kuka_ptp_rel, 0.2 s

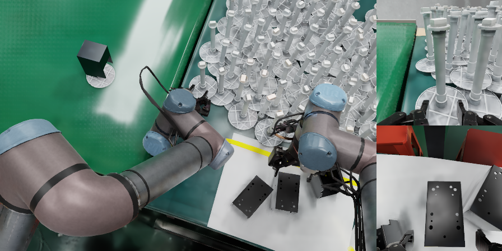R joints 76 -77 109 -101 -94 -10, 447 -299 91, -34 2 -94, 5 100 0, 87. L joints 51 -49 88 -8 73 -9, 715 -8 25, 82 -29 -50, -34 -94 0, 44. Camera 154 -44 1099, 38 5 -93, 13 -99 0

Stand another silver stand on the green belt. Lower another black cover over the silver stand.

R: PTP_REL {A1 -0.03, A2 0.66, A3 1.04, A4 -1.70, A5 -0.01, A6 -0.03}
R: GRIP(87.6)
L: PTP_REL {A1 0.35, A2 1.40, A3 -2.22, A4 0.76, A5 0.30, A6 0.19}
L: GRIP(43.8)
